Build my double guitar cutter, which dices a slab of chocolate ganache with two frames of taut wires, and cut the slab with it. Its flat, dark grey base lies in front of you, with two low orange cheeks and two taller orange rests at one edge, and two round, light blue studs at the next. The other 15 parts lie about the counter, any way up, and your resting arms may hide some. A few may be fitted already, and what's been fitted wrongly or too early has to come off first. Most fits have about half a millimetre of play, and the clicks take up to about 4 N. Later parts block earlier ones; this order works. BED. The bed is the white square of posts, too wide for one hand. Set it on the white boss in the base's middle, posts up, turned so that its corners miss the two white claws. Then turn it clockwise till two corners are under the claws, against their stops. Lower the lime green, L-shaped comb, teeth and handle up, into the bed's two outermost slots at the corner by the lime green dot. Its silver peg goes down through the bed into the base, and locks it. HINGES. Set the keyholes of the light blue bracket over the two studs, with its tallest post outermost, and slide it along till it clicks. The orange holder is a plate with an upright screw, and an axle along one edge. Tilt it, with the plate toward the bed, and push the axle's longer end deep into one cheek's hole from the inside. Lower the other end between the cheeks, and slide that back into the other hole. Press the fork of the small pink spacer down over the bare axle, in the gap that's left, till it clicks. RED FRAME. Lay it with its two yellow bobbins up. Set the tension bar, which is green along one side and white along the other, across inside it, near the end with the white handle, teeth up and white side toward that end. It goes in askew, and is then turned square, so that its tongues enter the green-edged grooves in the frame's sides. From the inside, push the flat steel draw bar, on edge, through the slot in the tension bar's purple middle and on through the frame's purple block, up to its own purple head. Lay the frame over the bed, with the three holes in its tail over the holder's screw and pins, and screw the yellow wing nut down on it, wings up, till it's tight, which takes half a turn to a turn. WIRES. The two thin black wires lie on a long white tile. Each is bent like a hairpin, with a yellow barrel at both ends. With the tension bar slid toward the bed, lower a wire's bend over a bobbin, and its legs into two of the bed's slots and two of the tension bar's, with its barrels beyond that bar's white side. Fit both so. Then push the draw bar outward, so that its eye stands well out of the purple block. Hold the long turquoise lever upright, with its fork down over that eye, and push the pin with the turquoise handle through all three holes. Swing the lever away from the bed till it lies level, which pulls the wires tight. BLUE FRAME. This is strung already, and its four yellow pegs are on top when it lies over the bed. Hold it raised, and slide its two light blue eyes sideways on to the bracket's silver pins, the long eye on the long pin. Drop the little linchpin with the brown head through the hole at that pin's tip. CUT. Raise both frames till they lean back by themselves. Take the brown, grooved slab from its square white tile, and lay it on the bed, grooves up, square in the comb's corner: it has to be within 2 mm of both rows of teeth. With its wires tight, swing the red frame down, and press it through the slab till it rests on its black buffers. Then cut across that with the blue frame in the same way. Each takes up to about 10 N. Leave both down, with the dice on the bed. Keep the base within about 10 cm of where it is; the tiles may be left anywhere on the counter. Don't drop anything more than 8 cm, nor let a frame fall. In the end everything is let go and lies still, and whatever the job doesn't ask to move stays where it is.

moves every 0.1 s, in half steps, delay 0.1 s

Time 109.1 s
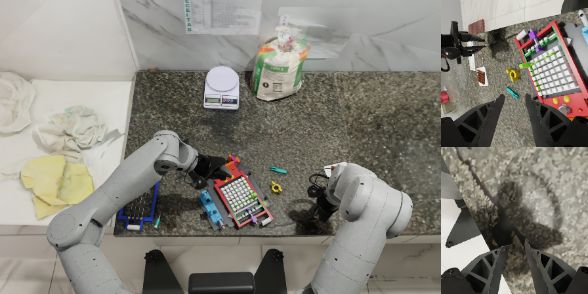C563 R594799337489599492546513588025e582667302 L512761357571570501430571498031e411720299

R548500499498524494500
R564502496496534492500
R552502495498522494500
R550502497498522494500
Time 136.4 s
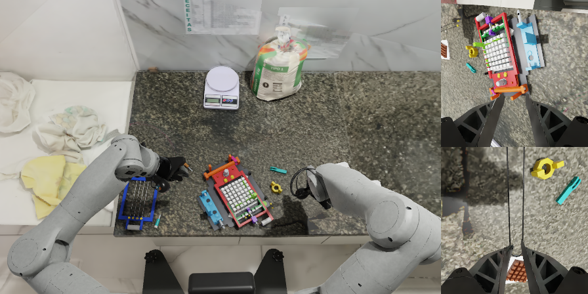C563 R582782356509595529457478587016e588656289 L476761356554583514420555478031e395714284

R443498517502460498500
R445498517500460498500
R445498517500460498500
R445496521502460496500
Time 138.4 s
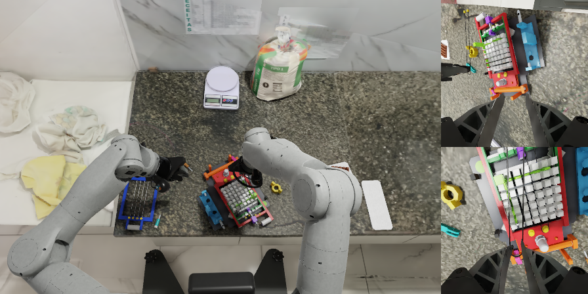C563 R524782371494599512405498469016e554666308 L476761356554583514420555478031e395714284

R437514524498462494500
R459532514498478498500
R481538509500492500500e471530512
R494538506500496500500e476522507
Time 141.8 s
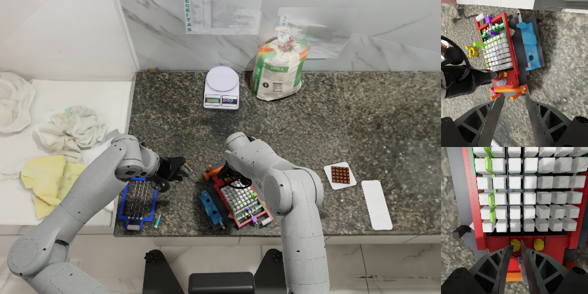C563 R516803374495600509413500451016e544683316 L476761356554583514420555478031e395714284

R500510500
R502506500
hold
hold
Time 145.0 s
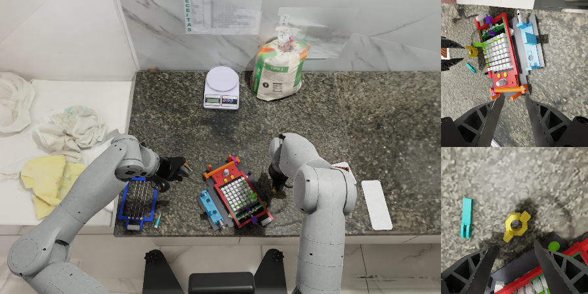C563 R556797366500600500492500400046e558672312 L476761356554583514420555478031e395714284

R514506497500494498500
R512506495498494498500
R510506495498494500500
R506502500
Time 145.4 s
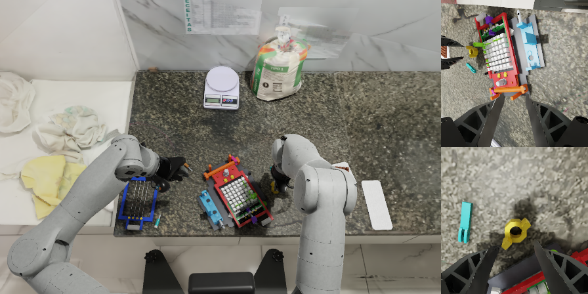C563 R558798366500600500497500400046e558673312 L476761356554583514420555478031e395714284

R504500500
hold
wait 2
R502528500500502500500
R502556500502504498500
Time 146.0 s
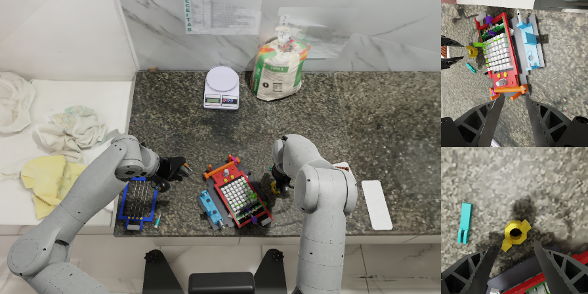C563 R558799366500600500497500400046e559675313 L476761356554583514420555478030e395714284

R502558496
R500542496
R498520502500500500474
R496508500500500500474
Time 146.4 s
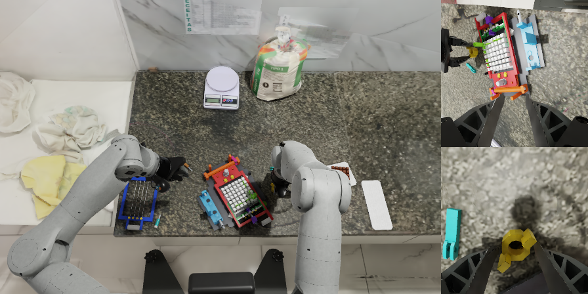C563 R559808366501600500495500400037e559680315 L476761356554583514420555478030e395714284

R496500502500500502484
R496500500500500502489
R498500500500500500489
R498500500500500500489
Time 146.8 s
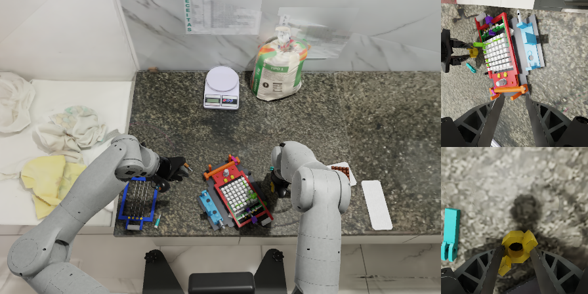C563 R559808366501600501495501400033e558679315 L476761356554583514420555478030e395714284

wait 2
R496472500
R492446500
R475418510
R457408513500496500490
R433414522500494500490
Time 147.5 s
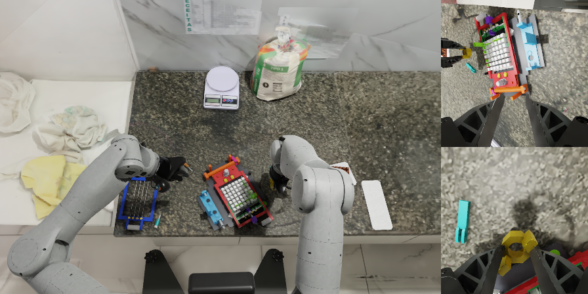C563 R554794367500600500496500400033e556673312 L476761356554583514420555478030e395714284

R419430525502494500490
R417458527502492500490
R425482523500494500490
R429494520500494500490
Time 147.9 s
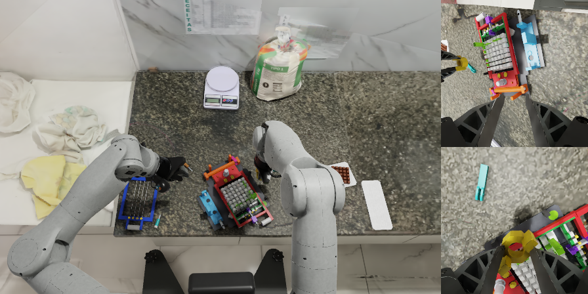C563 R538785371501600500500500400033e549669310 L476761356554583514420555478030e395714284

R457498513
R457500515
R443502515500496500490
R425502519500492500490
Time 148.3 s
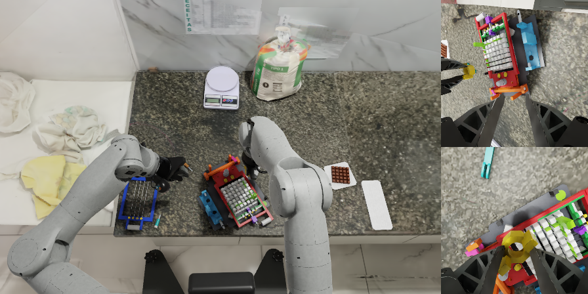C563 R528785374501600500503500400033e543673312 L476761356554583514420555478030e395714284

R457502513
R461508512
R459512513500498500490
R453512511
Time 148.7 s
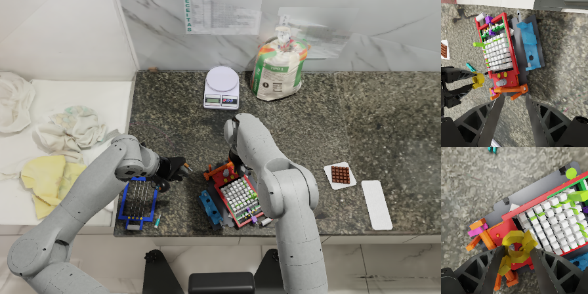C563 R518786377501600500505500400033e538678313 L476761356554583514420555478030e395714284

R465510510
R471508510500498500490
R482506505
R490508505
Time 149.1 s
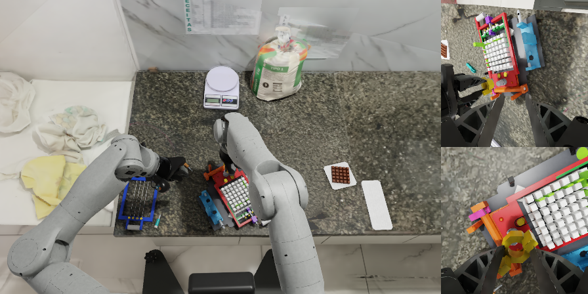C563 R512788378500600500507500400033e535683314 L476761356554583514420555478030e395714284

R494512502
R494514502e510514505
R496512502e512512507
R490510501500498502490
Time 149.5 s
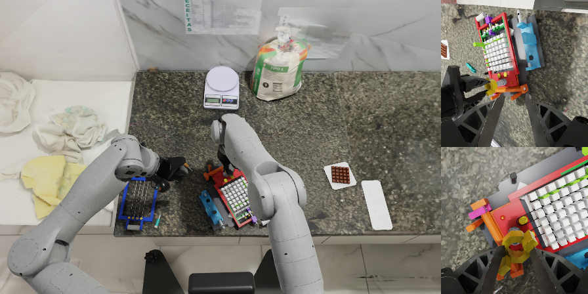C563 R511790379501600500507500400033e535685314 L476761356554583514420555478030e395714284

R492510500
R494510502
R496506502
hold
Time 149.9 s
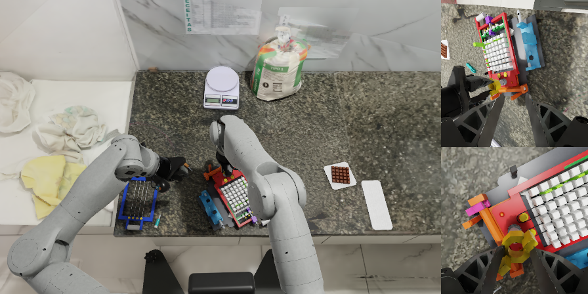C563 R510792379501600500508500400033e535687315 L476761356554583514420555478030e395714284

hold
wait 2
R502504502
R504508502
R504514502
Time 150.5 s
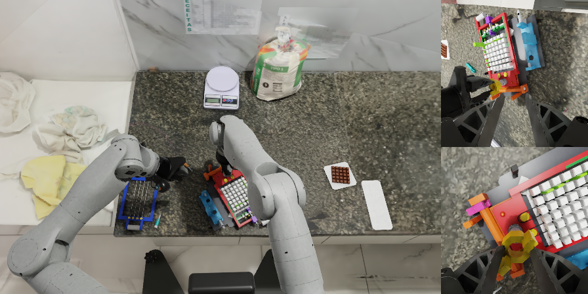C563 R510793379501600500508500400033e535688315 L476761356554583514420555478030e395714284

R504518502
R504522502
R504522500
R502520500
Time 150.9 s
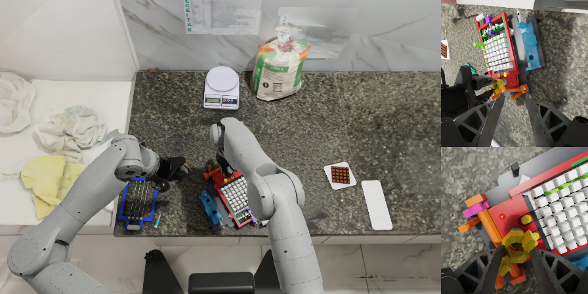C563 R510796379501600500508500400033e535690316 L476761356554583514420555478030e395714284

R502516500
R500514500e510518505
R500514500e510516505
R498512500
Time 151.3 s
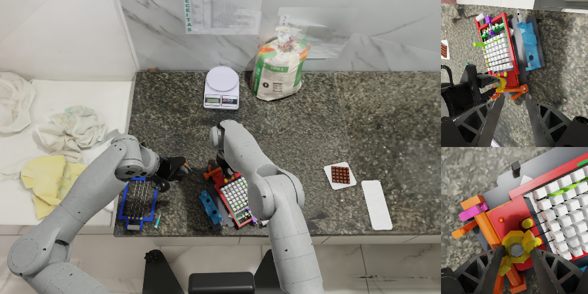C563 R510799379501600500508500400033e536693316 L476761356554583514420555478030e395714284

R500512500
R500510500
R500506500
R500506500
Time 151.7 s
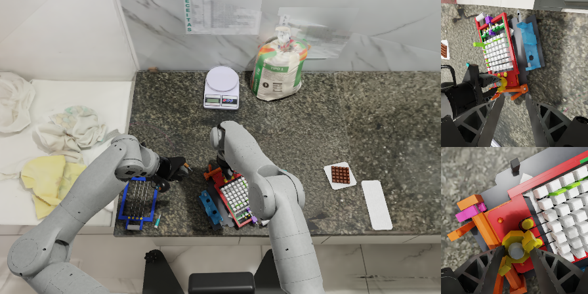C563 R510800379501600500508500400033e536694317 L476761356554583514420555478030e395714284

R500506500
R500506500
R500506500
R500506500
R500506500
R500506500
R500506500
R500506500
R500506500
R500506500
R500506500
R500506500500542500490
R500506500500584500490
R498506500500598500490
R498506502502598500490
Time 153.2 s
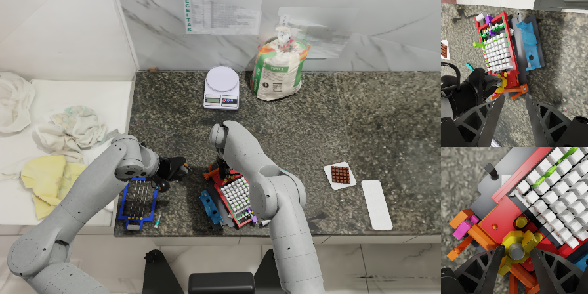C563 R510801379502600499459500409033e538695317 L476761356554583514420555478030e395714284

R498504502502596502490
R498504504502594502490
R498506502502570502490e494500498
R498508502502556500490
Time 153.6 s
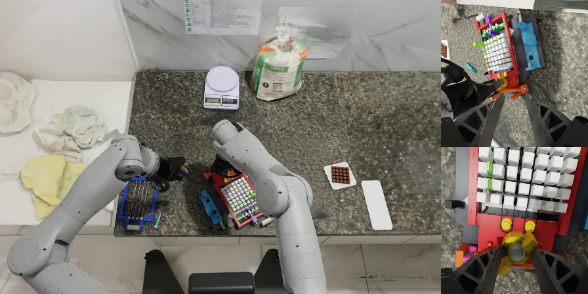C563 R510801378500600498414499449033e541696318 L476761356554583514420555478030e395714284

R500508502502572498490
R500506502502592500490
R500506504502608498490
R502506504502620498490
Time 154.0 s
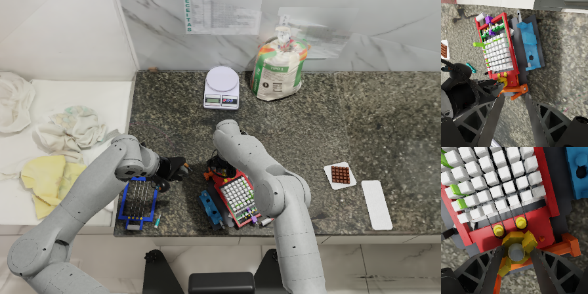C563 R510801378500600499400499496033e540696317 L476761356554583514420555478030e395714284

R502506502500628498490
R502506504498622498490
R502506504500580500490
R500508504502546502490
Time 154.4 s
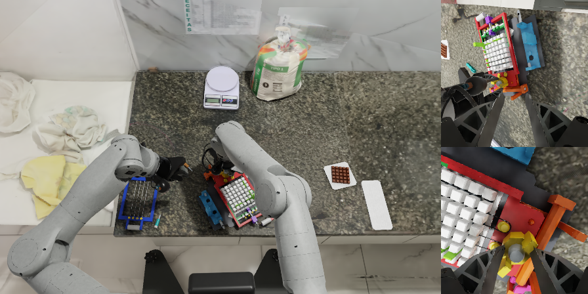C563 R509801378500600499426501567033e541696318 L476761356554583514420555478030e395714284

R502506504502564500490
R502506504500592500490
R504506502500600500490
R504506502500598500490
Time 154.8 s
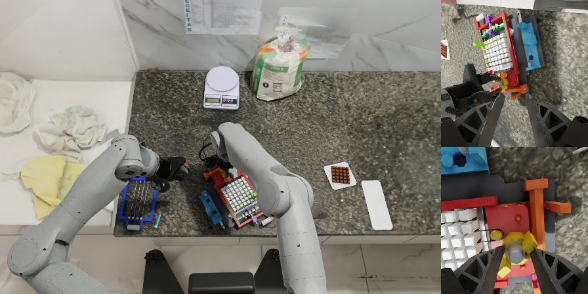C563 R509802379499600499477500597033e543697318 L476761356554583514420555478030e395714284

R504504500500598500490e508502502
R506504500500598500490e510504501
R506506500500570498490
R504508500500546498490
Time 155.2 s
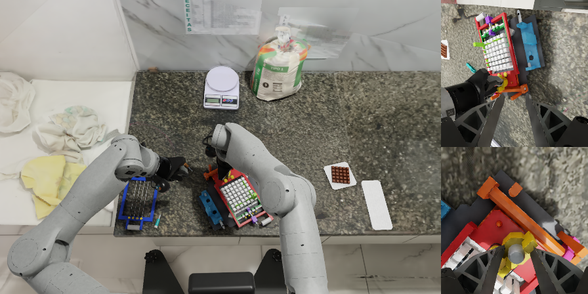C563 R509802379499600501541500591033e545698318 L476761356554583514420555478030e395714284

R504508500500538498490
R504506500500536500490
R504506498500538500490
R504506498498538500490e496500500
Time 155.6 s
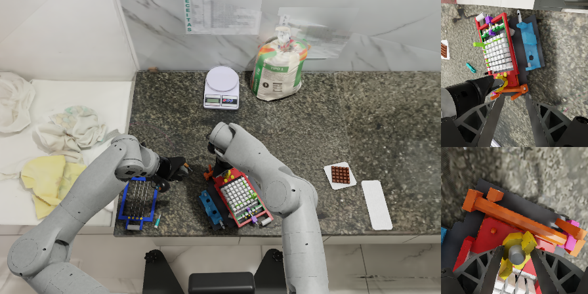C563 R509802380500600502564499577033e546700319 L476761356554583514420555478030e395714284

R506506498498522500490e490494499
R508506496
R508506494
R508506494
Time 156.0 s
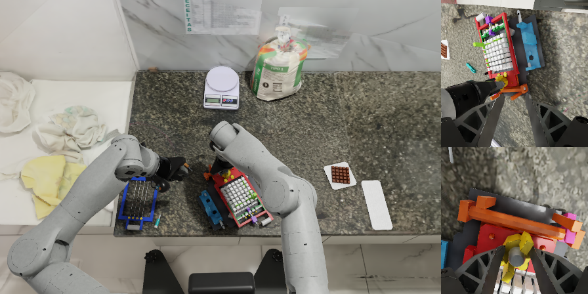C563 R508802380499600501571500570032e546700318 L476761356554583514420555478030e395714284

R508506494
R508506494
R506506494
R506506496
R506506496
R506506494
R506506494
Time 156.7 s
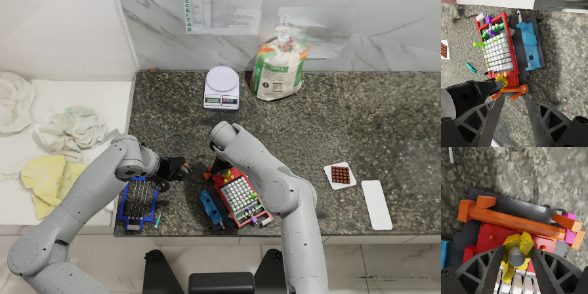C563 R508802380499600501571500570032e546700318 L476761356554583514420555478030e395714284

R506506494
R506506494
R506506494
R506506494
R504504498
R500500500
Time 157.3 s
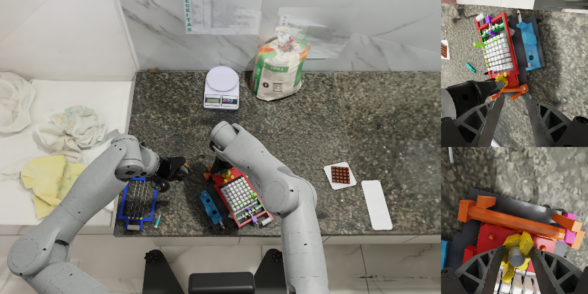C563 R508802380499600501571500570032e545700318 L476761356554583514420555478030e395714284

R500500500500500500514
R500500500500500500514e494492498
R500500498500500500510e494492498
R500496504
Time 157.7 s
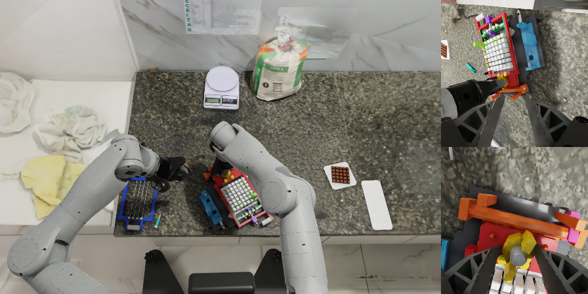C563 R508802380499600500571500570044e545700318 L476761356554583514420555478030e395714284

R500498504
hold
hold
R500468500
R502436498
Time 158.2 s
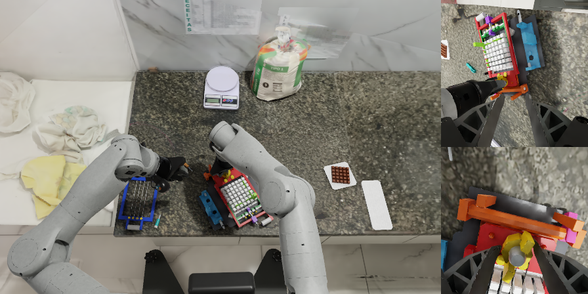C563 R509801379500600501571500570044e546696318 L476761356554583514420555478030e395714284

R515436477504506504475
R527456454508510506475e549396481
R532468436506508506485e540394472
R546478437508508502500
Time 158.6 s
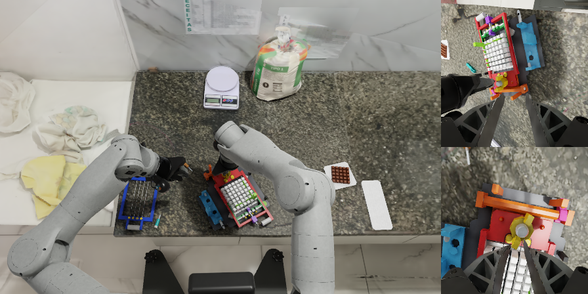C563 R513790371495600507576499565020e556680314 L476761356554583514420555478030e395714284

R546490435508510504500
R542496429506512506500
R527498450502508504500
R527500452504506504500e525468478
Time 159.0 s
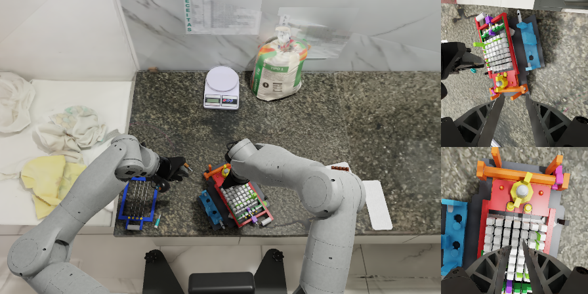C563 R519789361492599511580499560019e564669309 L476761356554583514420555478030e395714284

R533502446508510506500e532464472
R542504433506512504500
R529502450504508502500
R524506459502506502500
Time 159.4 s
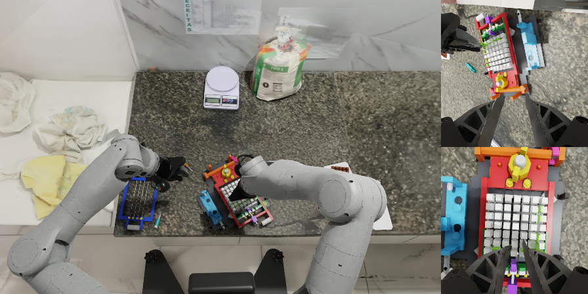C563 R525789351490598517584499555019e570665305 L476761356554583514420555478030e395714284

R522510467504506504500
R522512467502506504500
R516510471
R515508477502504500500
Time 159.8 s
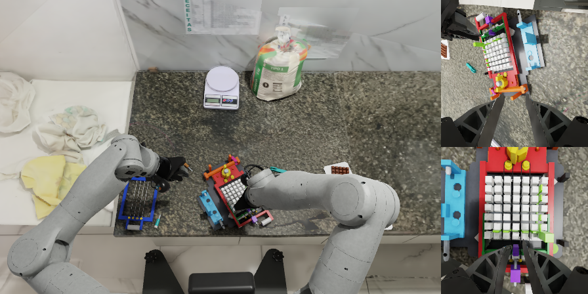C563 R529791345488597520586500551019e575663303 L476761356554583514420555478030e395714284

R511506483
R509506483500502500500
R509504487502502502500
R511504487
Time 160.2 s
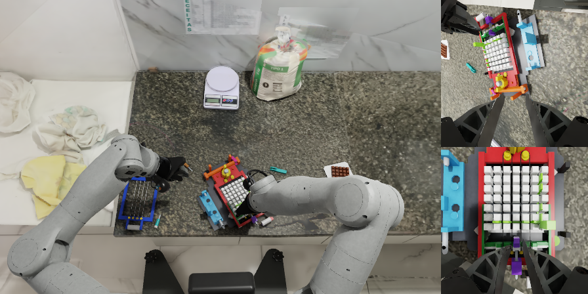C563 R530792343487597522587500550019e577663302 L476761356554583514420555478030e395714284

R509504487500502500500
R509504489500504500500
R506504494
R504502496
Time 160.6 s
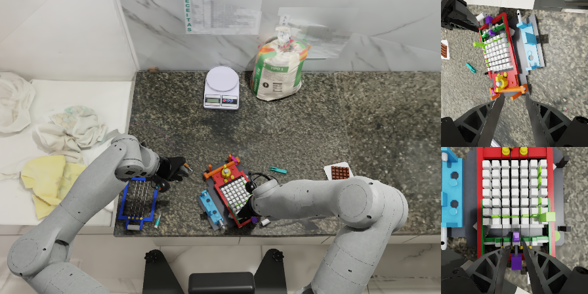C563 R531792341487597522587500549019e578664302 L476761356554583514420555478030e395714284

hold
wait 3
R500520504
R496536508502498500500
R496542508
